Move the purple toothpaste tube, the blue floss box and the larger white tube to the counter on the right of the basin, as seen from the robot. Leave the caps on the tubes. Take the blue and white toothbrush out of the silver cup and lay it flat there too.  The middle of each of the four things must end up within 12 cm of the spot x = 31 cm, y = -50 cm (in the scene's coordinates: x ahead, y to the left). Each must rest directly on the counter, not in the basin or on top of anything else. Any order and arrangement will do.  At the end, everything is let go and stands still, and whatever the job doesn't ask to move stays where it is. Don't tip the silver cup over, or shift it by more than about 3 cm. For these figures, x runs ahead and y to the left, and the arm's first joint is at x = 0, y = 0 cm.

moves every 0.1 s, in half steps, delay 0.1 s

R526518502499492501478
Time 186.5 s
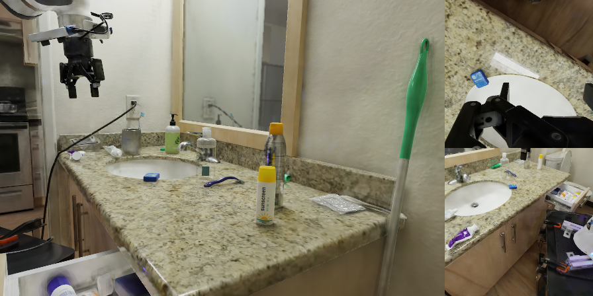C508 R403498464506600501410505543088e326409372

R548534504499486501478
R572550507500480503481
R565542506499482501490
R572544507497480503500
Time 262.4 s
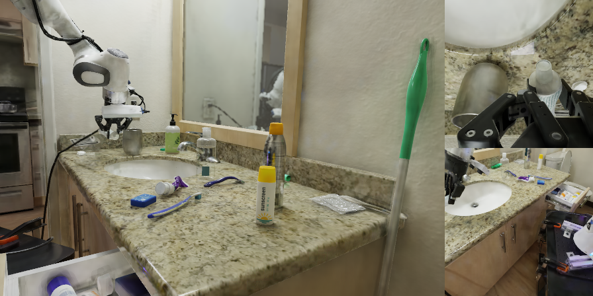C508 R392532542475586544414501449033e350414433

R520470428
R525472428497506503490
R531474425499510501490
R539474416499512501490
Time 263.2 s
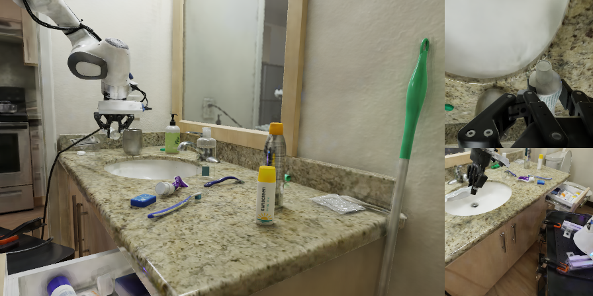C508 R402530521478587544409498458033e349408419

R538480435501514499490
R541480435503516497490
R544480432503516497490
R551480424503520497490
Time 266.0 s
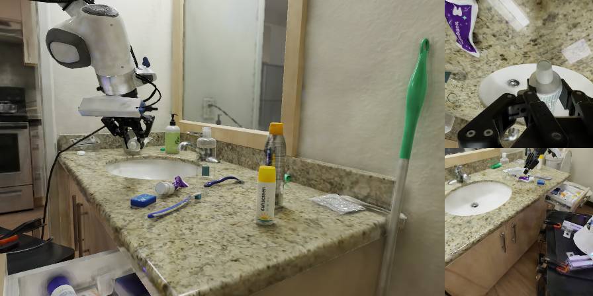C508 R443528451504587549401499510033e347405391

R556480443501516499490
R563482441500516500490
R567484439500516500490
R575486430500518500490
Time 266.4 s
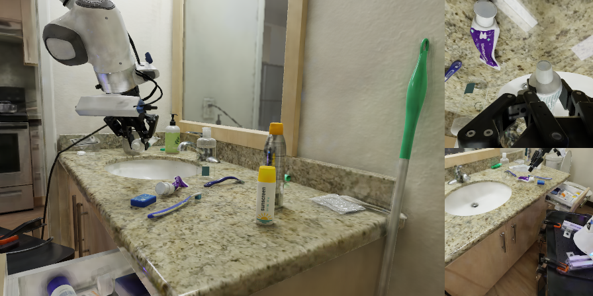C508 R449527442509587549402500519033e347405390

R566490444499514501490
R571494443499514501490
R578494444499516501490
R588494437500518500490
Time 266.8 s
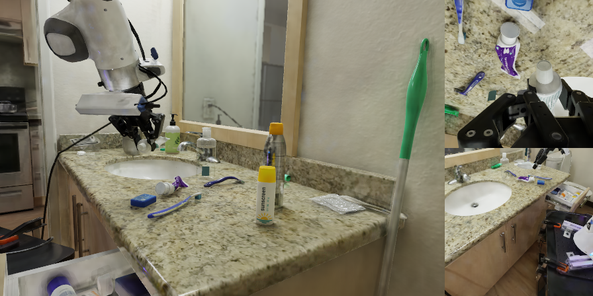C508 R457526432513587548404499527033e350405391

R577496449500514500490
R581496447500514500490
R587496447499516501490
R597494440499518501490
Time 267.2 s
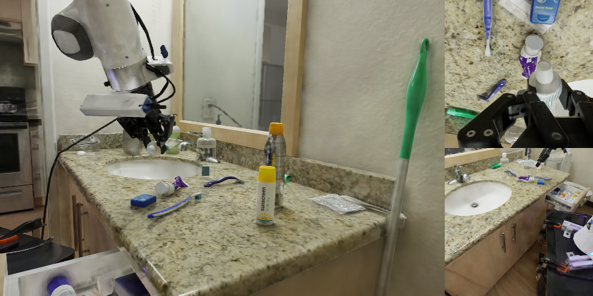C508 R466526424517586548406499535033e355406396

R583494451499514501490
R586500448497514500490
R589506448499516499490
R597510442499518499490
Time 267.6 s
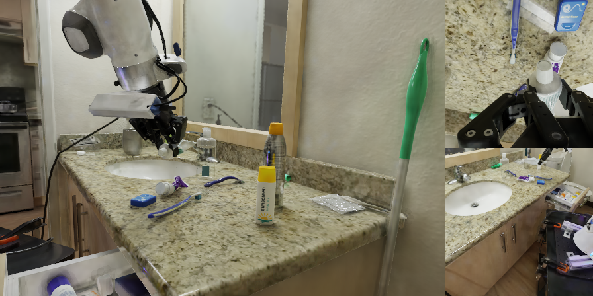C508 R474526417520586546409499541033e360408400

R583508451499514499490
R580524454497512500490
R579540459497514500490
R583554457499516499490
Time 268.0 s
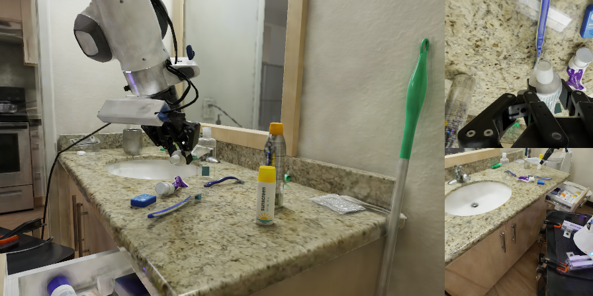C508 R483530409524586544413499549033e369412406

R570544469499512499490
R556554481497506500490
R545554493
R540552498
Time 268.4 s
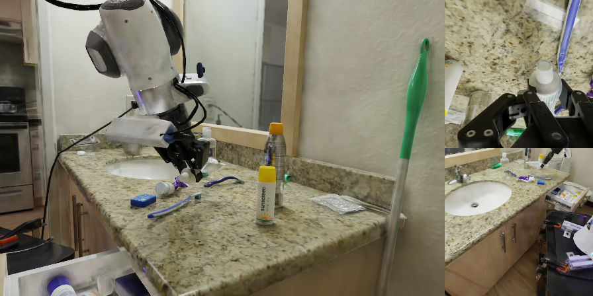C508 R488538405525587542416498554033e377416411

R537548499
R535540497
R535528497
R534518499
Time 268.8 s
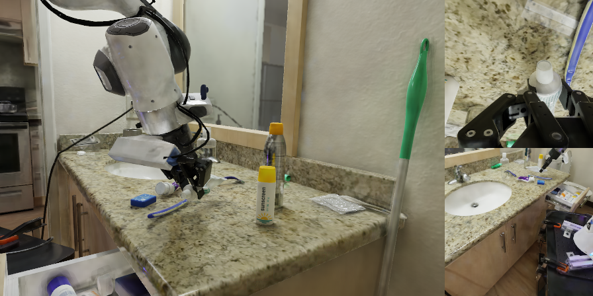C508 R489546404524587542416498554033e382420413

R533512500
R530510503
R528510502
R528506502
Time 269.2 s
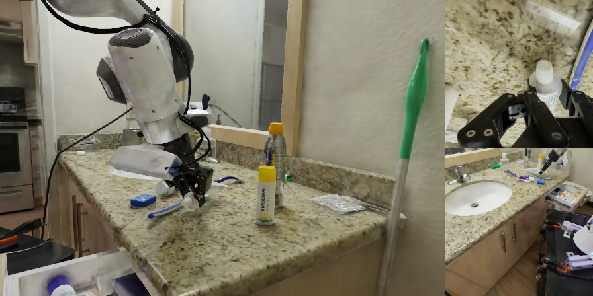C508 R489550404524587542416498554033e385422414

R528506502
R528504502
R528500502
R530496500
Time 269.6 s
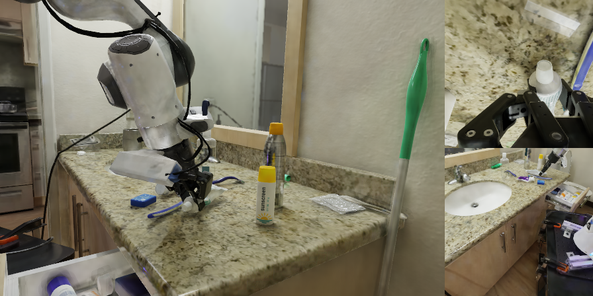C508 R489552404524587542416497554033e386423414

R530494500
R530492500
R528492502
R528492502
R528492502
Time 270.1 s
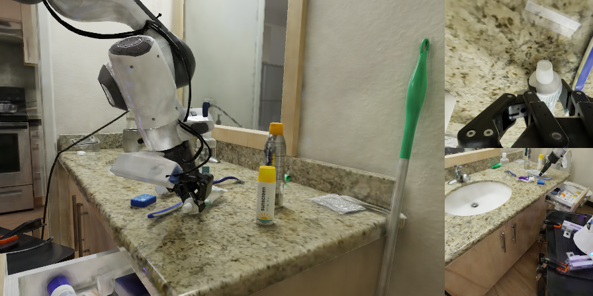C508 R490552404524587542416498554033e387424415

R524492500
R516496501
R507498501
R501500501
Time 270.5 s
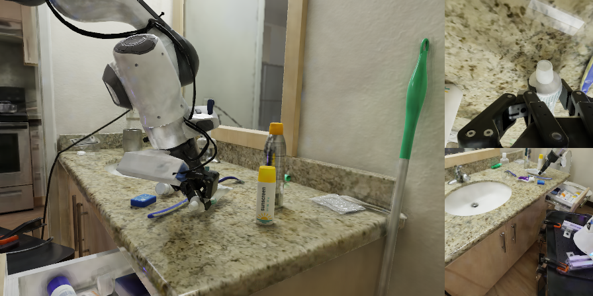C508 R493552404526587542416499554033e387425415

hold
hold
hold
R500498500501500499521
R500498500501500499521
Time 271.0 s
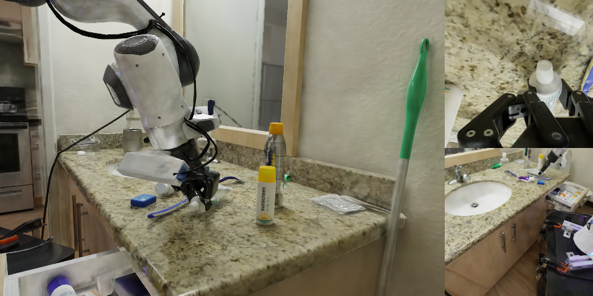C508 R493552404526587542416499554033e387425415

R500498500501500499521
R497498500501500501514
R496456499499498501506
R493414496
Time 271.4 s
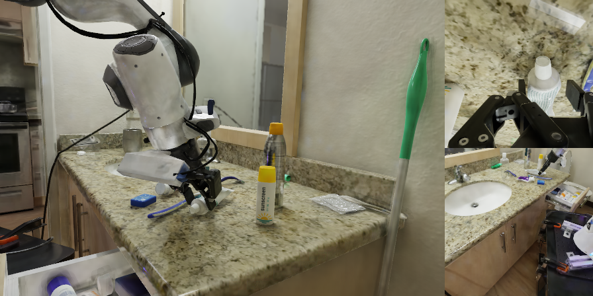C508 R493551404527587542416500554054e387424415

R486384501485498511500
R478364509475498518500
R469364534468498522500
R464374554464498524500
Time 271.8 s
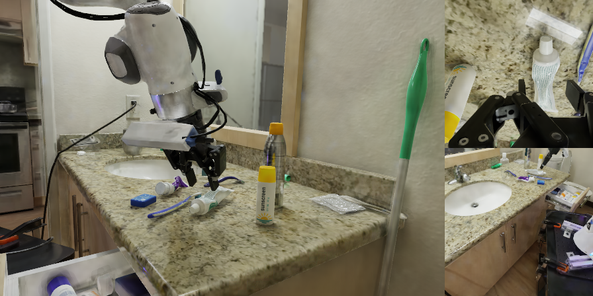C508 R494535403520592533414501550054e380419414

R459394571460498526500
R459410577459500527500
R461424581457500526500
R464430581454500526500
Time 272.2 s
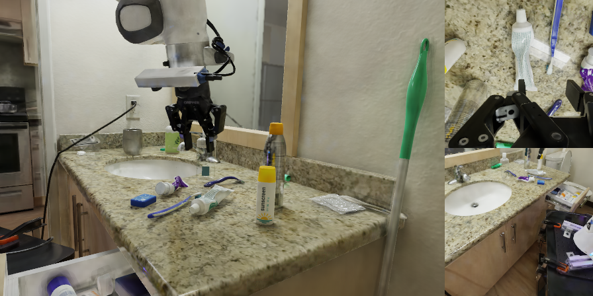C508 R490522414508598517412499547054e372415416

R472452551465502517500
R487470520478504509500
R495488490485506505500
R496498475489508503500
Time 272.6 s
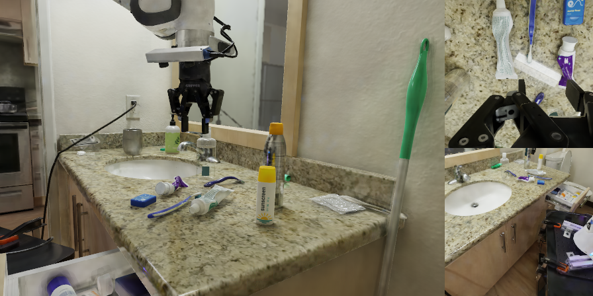C508 R486515425500600504411498545054e370415420

R496498478490506502500
R497496486492506500500
R495496490492504500500
R497496492492504500500
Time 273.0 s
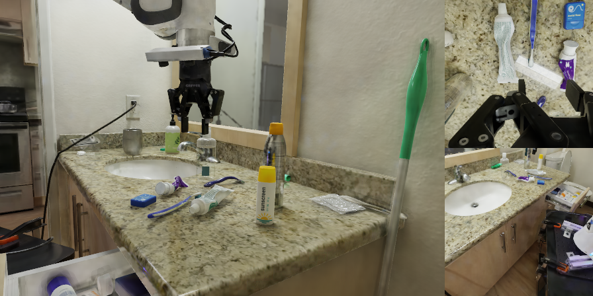C508 R486515423499600503411498546054e370415420

R497496492493504502500
R497496492493506502500
R497496492493506502500
R497496492492506500500
R497496492492504500500
R497496492492504500500
R497496492492504500500
R498496493493504502500
R498496493493504502500
R497496494494504500500
R497498494494504500500
R497498494494504500500
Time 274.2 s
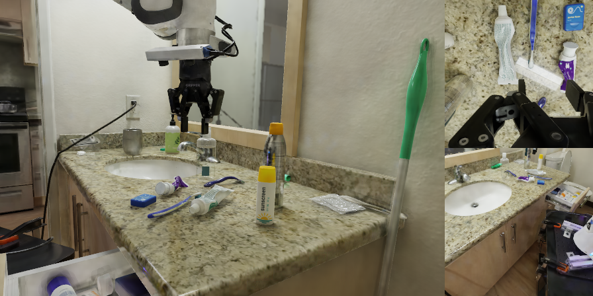C508 R486515423499600503411498546054e370415420

R497498494494504500500
R497498494494504500500
R498498496494504500500
R497498497
R497498497
R497498497
R497498497
R497498497
R497498497
hold
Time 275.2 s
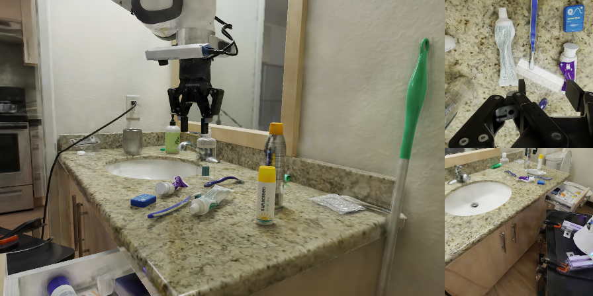C508 R486515422499600501412499548054e370415421

hold
hold
hold
hold
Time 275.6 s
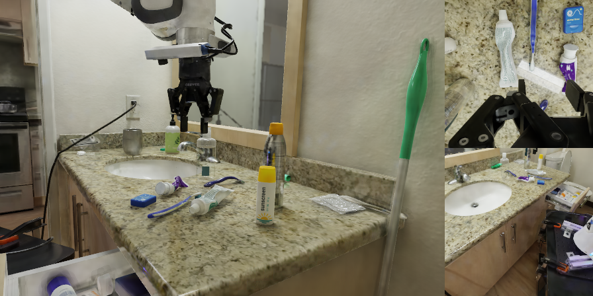C508 R486514422499600500412499548054e370415421

hold
hold
hold
hold
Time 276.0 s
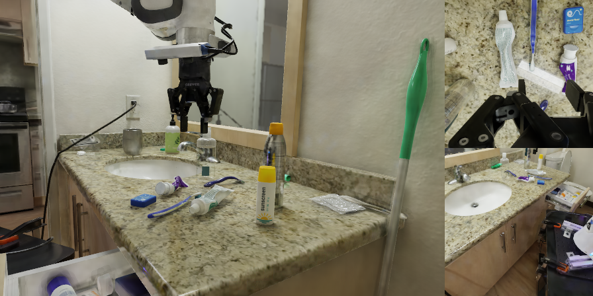C508 R486514422499600500412499548054e370415421

done
